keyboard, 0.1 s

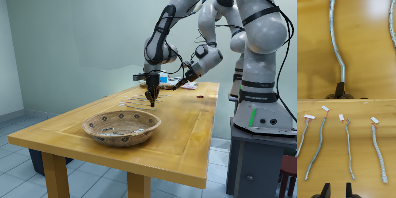R 176 234 1242, -70 64 31, 41 0 91, 25. L 23 283 999, 1 100 0, 50 0 87, 0. Camera 315, 0 24 97, 100 0 0

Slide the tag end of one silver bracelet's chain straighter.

L> a10 r3 w5 e2 z25
